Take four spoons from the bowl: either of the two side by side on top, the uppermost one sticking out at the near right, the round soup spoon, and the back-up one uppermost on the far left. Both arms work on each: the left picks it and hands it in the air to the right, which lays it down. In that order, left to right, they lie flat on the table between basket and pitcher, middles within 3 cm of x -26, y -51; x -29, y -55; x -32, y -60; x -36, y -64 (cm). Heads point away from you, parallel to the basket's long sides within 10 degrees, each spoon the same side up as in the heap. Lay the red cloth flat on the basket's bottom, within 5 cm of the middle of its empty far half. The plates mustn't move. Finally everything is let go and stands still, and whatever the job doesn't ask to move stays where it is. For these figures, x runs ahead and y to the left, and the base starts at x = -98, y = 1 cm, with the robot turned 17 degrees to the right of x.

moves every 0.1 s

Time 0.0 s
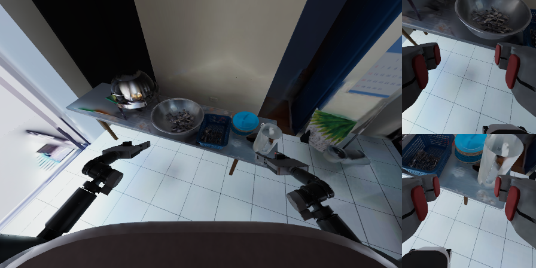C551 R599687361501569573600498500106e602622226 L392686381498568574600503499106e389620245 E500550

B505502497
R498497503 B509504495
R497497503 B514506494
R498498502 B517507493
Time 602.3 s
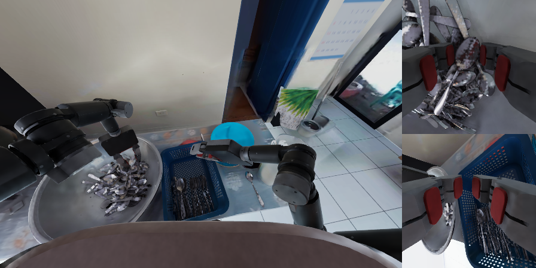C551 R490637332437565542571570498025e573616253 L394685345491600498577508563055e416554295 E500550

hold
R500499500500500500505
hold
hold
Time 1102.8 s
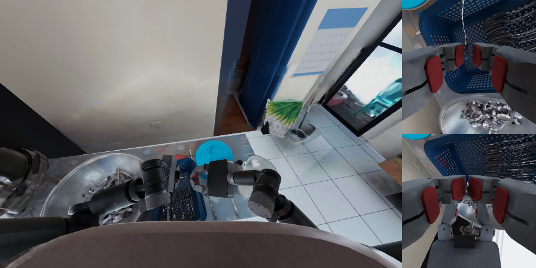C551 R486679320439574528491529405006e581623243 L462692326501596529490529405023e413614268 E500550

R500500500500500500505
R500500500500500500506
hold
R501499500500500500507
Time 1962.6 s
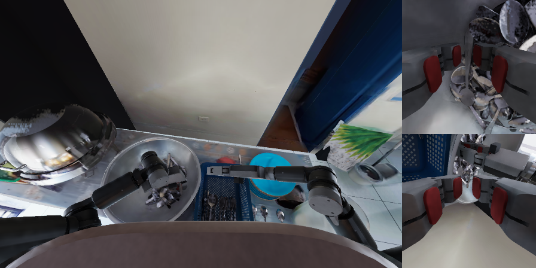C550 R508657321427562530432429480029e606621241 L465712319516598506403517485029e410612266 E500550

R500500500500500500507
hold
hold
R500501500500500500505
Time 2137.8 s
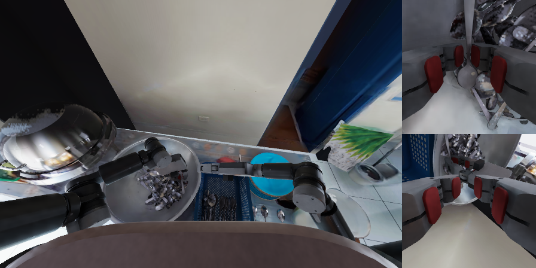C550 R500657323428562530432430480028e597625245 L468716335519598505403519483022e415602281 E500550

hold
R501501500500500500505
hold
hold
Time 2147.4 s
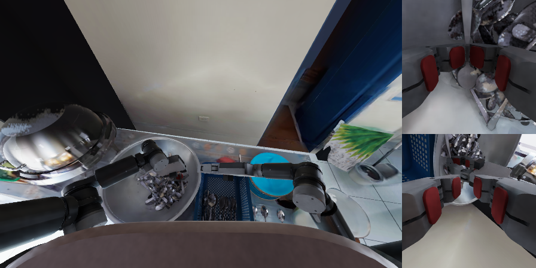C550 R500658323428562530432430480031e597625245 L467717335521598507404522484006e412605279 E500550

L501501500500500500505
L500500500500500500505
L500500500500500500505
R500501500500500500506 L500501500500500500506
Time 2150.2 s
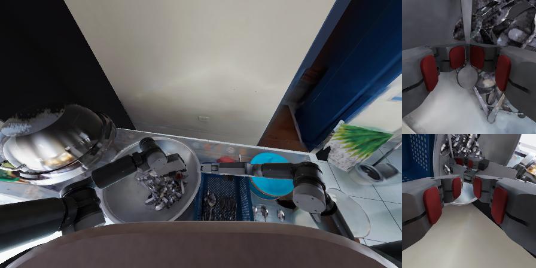C550 R500657323428562530432430480028e597625245 L468712334521598507404522485005e410606279 E500550

L500500500500500500507
R501501500500500500506 L500501500500500500506
R501501500 L501501500500500500506
L500500500500500500505
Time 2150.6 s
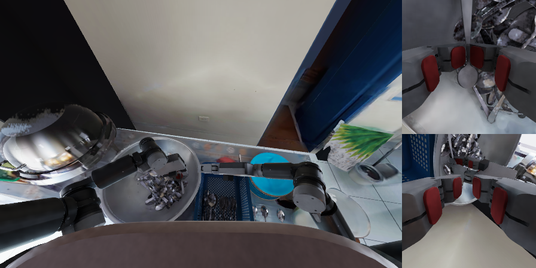C550 R500657323428562530432430480029e597625245 L468712334521598507404522485006e410606279 E500550

R500500500500500500506
L500501500500500500506
L500501500500500500507
R500501500500500500507 L500500500500500500506
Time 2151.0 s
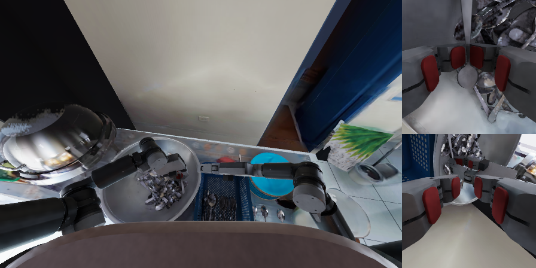C550 R500657323428562530432430480032e597625245 L468711334521597507404522485006e410606279 E500550

L500500500500500500505
L501501500500500500506
R500500500500500500506 L500501500500500500506
L500500500500500500505
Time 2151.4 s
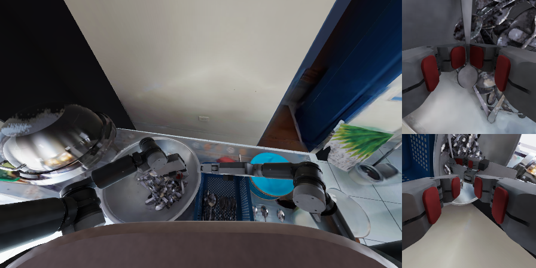C550 R500657323428562530432430480029e597625245 L468712334521597507404522485006e410606279 E500550

hold
L500501500500500500505
L500501500500500500506
L500500500500500500507
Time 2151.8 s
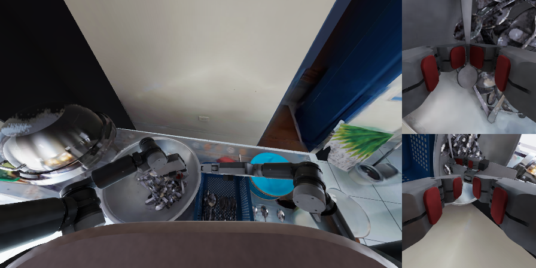C550 R500657323428562530432430480028e597625245 L468711334521597507404522485005e410606279 E500550

L500500500500500500506
L500501500500500500505
L500501500500500500505
L500500500500500500505
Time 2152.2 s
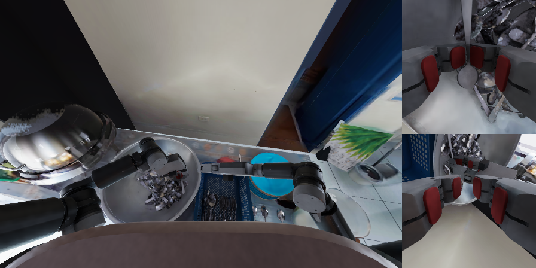C550 R500657323428562530432430480030e597625245 L468711334521597507404522485006e410606279 E500550

R500501500500501500505 L500500500500500500506
L500501500500500500506
L500495500500500500506
R500500501501500500505 L501488499500500499507
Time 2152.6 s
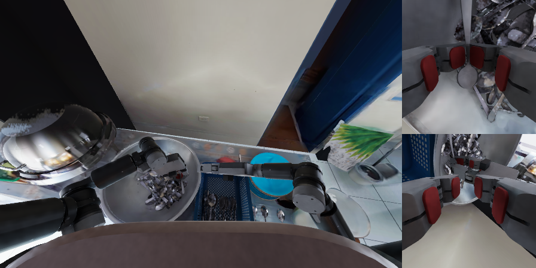C550 R500657323428562531432430480032e597625245 L468710334521597507404522485005e410606279 E500550

L501486500500500499506
L500490500500500500506
R497505500499500501500 L501489500501500498507
R493510500 L501487501501499496505
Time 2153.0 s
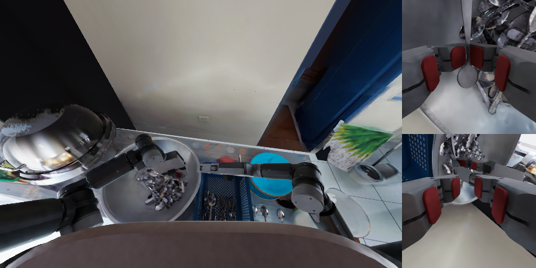C550 R499658323427561531432429481030e597625244 L469704334524597508404525485006e408607278 E500550

R491512500 L500487501500499496505
R493508499 L500491500500499497507
R493508499500499501505 L501491501500499495506
R492510500 L502489501501499492506
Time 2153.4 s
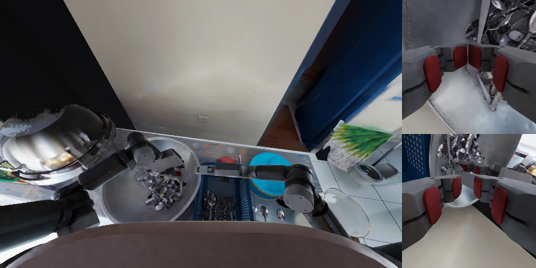C550 R496661323426561530433429480029e596625243 L469700334529595508406530483006e404608277 E500550

R492512500 L501488502501498491505
R494508500499500500507 L500493501500498494505
R500500500500500500500 L500500500500500500506
R500500500500500500500 L500500500500500500500
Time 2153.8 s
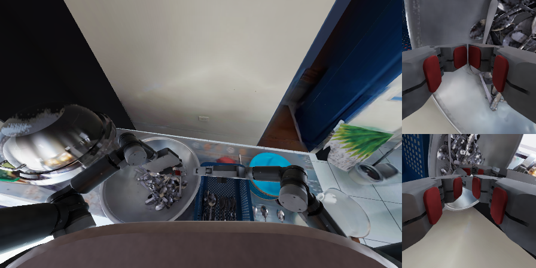C550 R494664323426561529433428481029e595625243 L470697334536593509409537482004e400610275 E500550

R499502500500500500506 L500498501500500499507
L500500500500500500506
L500501500500500500506
R500501500500500500505 L500501500500500500507
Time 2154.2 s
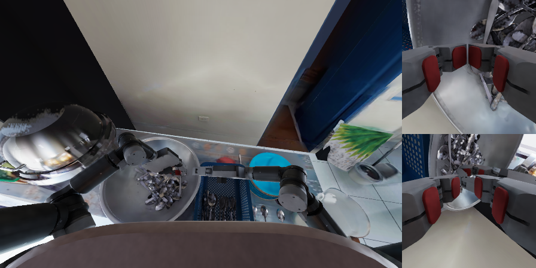C550 R494665323426561529433428481032e595625243 L469697334537593509409538482005e399610275 E500550

hold
L500500500500500500507
L500500500500500500506
L500500500500500500505
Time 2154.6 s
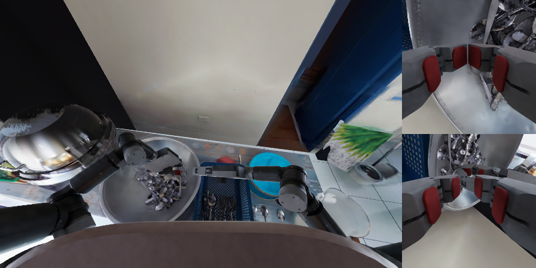C550 R494664323426561529433428481032e595625243 L469697334537593509409538482005e399610275 E500550

L500501500500500500507
L500501500500500500505
R500500500500500500505
L500500500500500500507
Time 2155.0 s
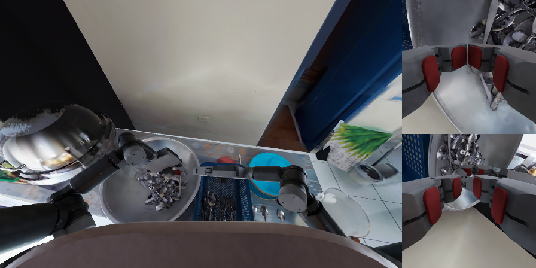C550 R494664323426561529433428481027e595625243 L469697334537593509409538482005e399610275 E500550

L500500500500500500506
R500500500500500500506 L500501500500500500505
L500501500500500500505
L500500500500500500505
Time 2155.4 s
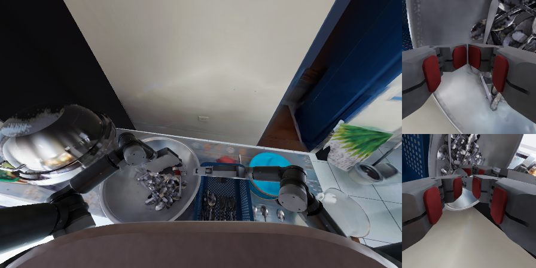C550 R494665323426561529433428481029e595625243 L469697334537593509409538482005e399610275 E500550

R500501500500500500506 L500500500500500500506
L500501500500500500506
L500501500500500500507
R500500500500500500505 L500500500500500500506
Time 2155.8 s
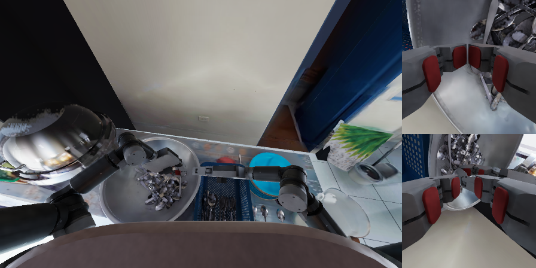C550 R494665323426561529433428481032e595625243 L469697334537593509409538482006e399610275 E500550

hold
L500501500500500500506
R500501500500500500505 L500501500500500500505
L500501500500500500505
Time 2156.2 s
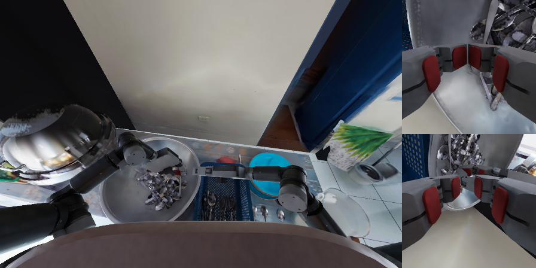C550 R494665323426561529433428481032e595625243 L469697334537593509409538482005e399610275 E500550

L500500500500500500506
L500500500500500500505
L500501500500500500507
L500501500500500500505
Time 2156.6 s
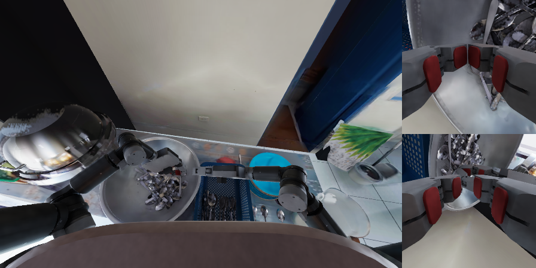C550 R494665323426561529433428481027e595625243 L469697334537593509409538482005e399610275 E500550

L500500500500500500505
R500501500500500500506 L500500500500500500507
hold
L500501500500500500507
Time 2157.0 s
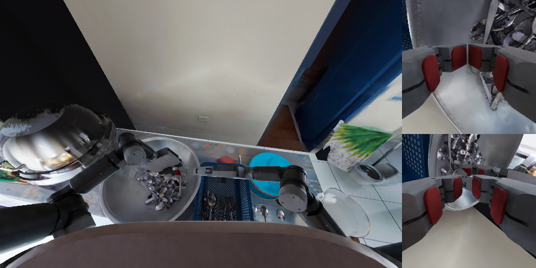C550 R494664323426561529433428481024e595625243 L469697334537593509409538482004e399610275 E500550

R500500500500500500506 L500501500500500500505
L500500500500500500506
L500500500500500500505
L500501500500500500506
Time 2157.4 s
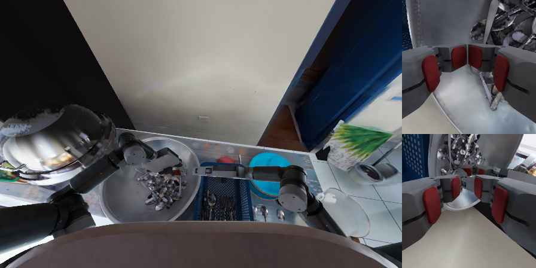C550 R494664323426561529433428481032e595625243 L469697334537593509409538482004e399610275 E500550

L500501500500500500506
L500500500500500500507
L500500500500500500507
hold
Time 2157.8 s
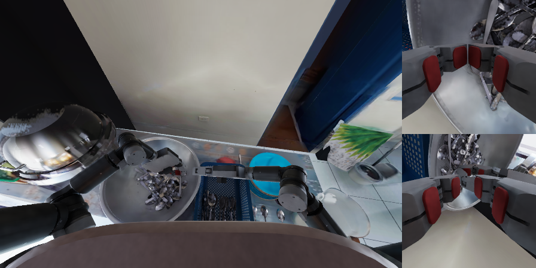C550 R494664323426561529433428481030e595625243 L469697334537593509409538482005e399610275 E500550

L500501500500500500507
L500501500500500500505
R500501500500500500506 L500500500500500500506
L500500500500500500505
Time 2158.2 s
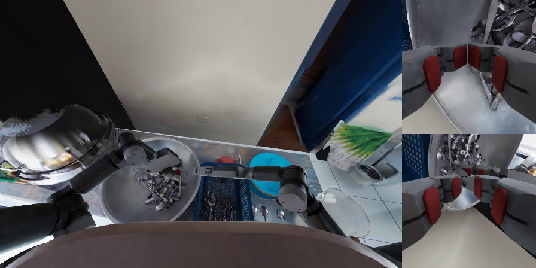C550 R494664323426561529433428481028e595625243 L469697334537593509409538482005e399610275 E500550

L500501500500500500507
R500500500500500500507 L500501500500500500505
L500500500500500500506
R503497500 L498503499501499499540
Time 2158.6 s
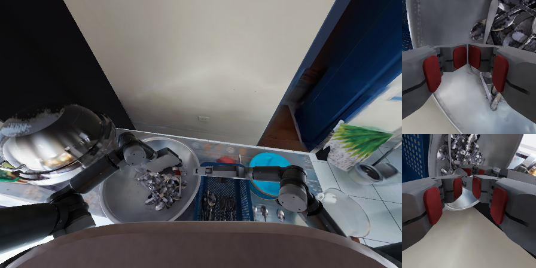C550 R494665323426561529433428481025e595625243 L469697334537593509409538482006e399610275 E500550

R506494500500500499505 L496506498502499499540
R507493501 L497507497502499499526
R506492501 L497506498501499499512
R504495500501500500500 L497505498
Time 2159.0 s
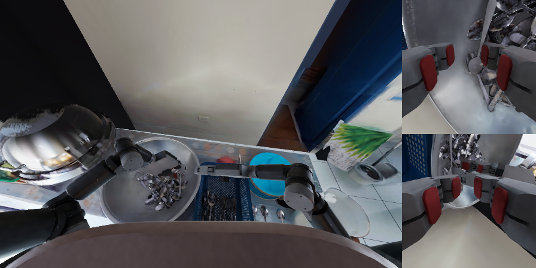C550 R497661323427562529432429481031e596625244 L468699333538592512410540481057e397613271 E500550

R503496501 L497504499501499500505
R504495501 L498504499
R504495500 L498504498501500499500
R504496500501501500506 L498504499502500499505
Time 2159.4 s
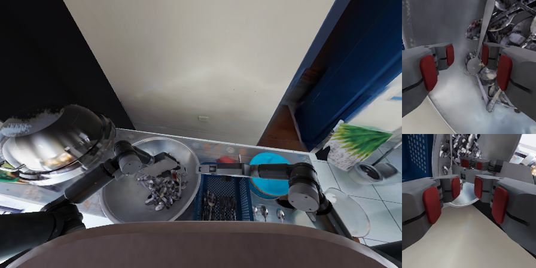C550 R498659323427561530432429480032e596625244 L467700333539591514411541482056e396615269 E500550

R503496500 L497504499
R503497499 L498503499
R503497500 L498503499501499500500
R502497500 L499503499
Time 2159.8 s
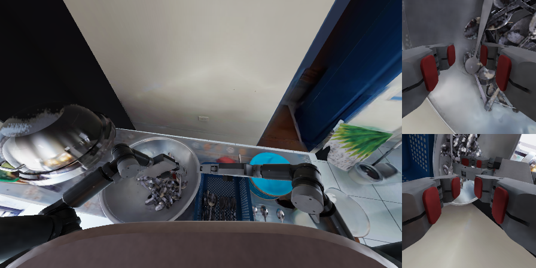C550 R499658323427561531432429480032e597625244 L466701333539591516411541481053e395616267 E500550

R502498501 L499503498
L499502499
R500500500500500499506 L498503499501499499500
L498503500
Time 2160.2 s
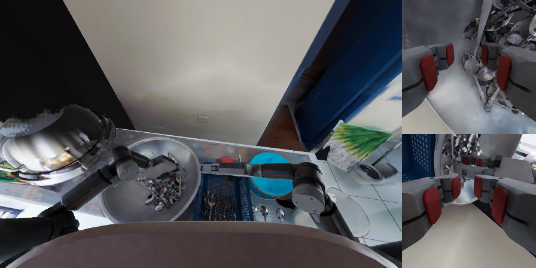C550 R500658323428562531432430481028e597625245 L466702332539590517411542481058e394617265 E500550

L498503498
R500500500500500500505 L499502499
L499502500501500500505
L499503500
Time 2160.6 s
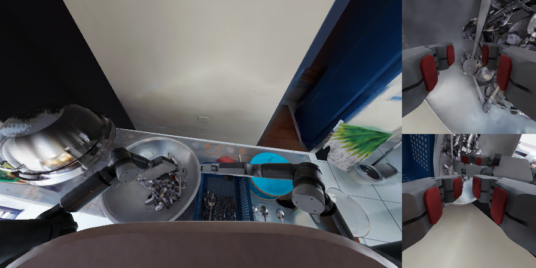C550 R500658323428562531432430481028e597625245 L465703332539590518411542481055e393618263 E500550

L498503499
L498502499501499499505
L499503499
L498503499
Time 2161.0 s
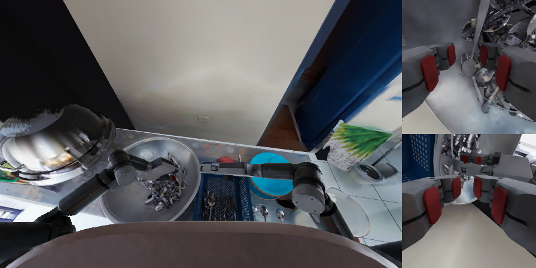C550 R500658323428562531432430481031e597625245 L465704332540590519412543481055e392618261 E500550

R500501500500500500505 L498502499
L499502500
hold
R500501500500500500505
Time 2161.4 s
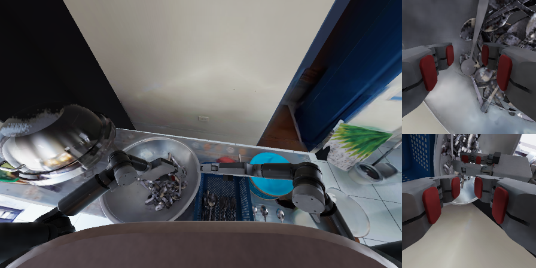C550 R500658323428562531432430481032e597625245 L465704332540590519412543481059e392619261 E500550

hold
hold
R500500500500500500506
hold
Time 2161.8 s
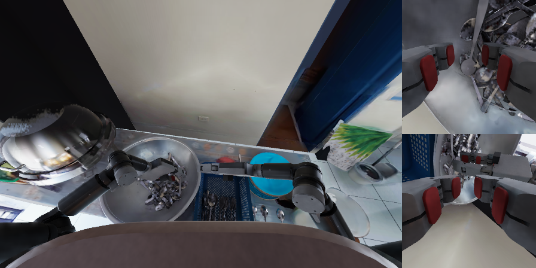C550 R500658323428562531432430480028e597625245 L465704332540590519412543481055e392619261 E500550

hold
R500501500500500500505
hold
hold
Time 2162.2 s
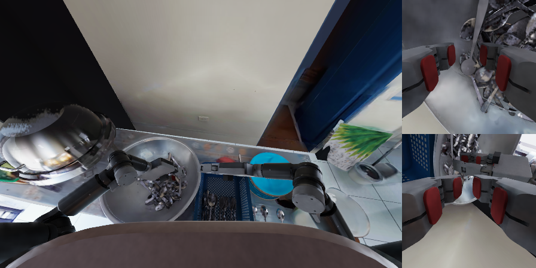C550 R500658323428562531432430480028e597625245 L465704332540590519412543481056e392619261 E500550

L500500500501500500505
hold
hold
L500501500500500500505
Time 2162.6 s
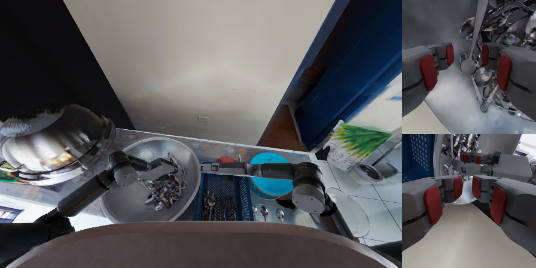C550 R500658323428562531432430480029e597625245 L464704332540590519412543481058e392619261 E500550

R500500500500500500507
hold
L500500500500500500506
R500501500500500500506
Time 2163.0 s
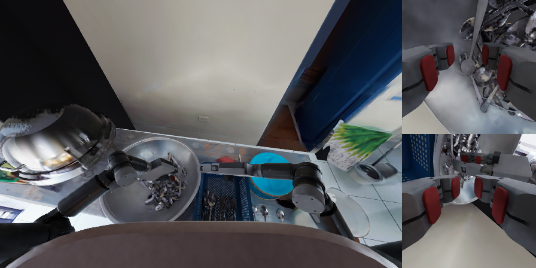C550 R500658323428562531432430480033e597625245 L464704332540590519412543481055e392619261 E500550

hold
L500501500500500500506
hold
hold
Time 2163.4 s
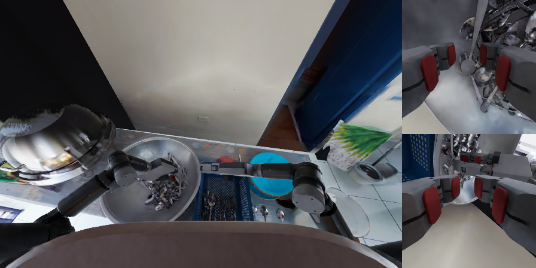C550 R500658323428562531432430480033e597625245 L464704332540590519412543481051e392619261 E500550

L500500500500500500508
hold
hold
L500501500500500500506
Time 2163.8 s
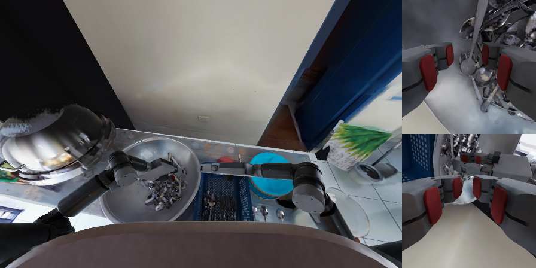C550 R500658323428562531432430480029e597625245 L464704332540590519412543481058e392619261 E500550

hold
hold
L500500500500500500507
hold
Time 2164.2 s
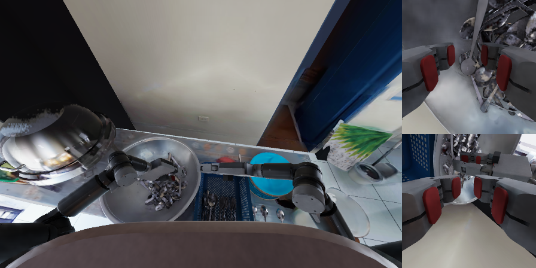C550 R500658323428562531432430480032e597625245 L464704332540590519412543481053e392619261 E500550

hold
L500501499500500500508
hold
R500500500500500500506
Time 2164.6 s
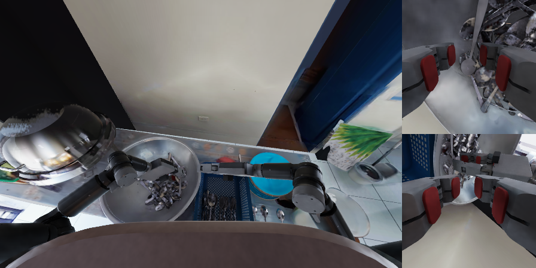C550 R500658323428562531432430480032e597625245 L465704332540590519412543481055e392619261 E500550

L500501500500500500508
hold
R500501500500500500507
L500500500500500500507
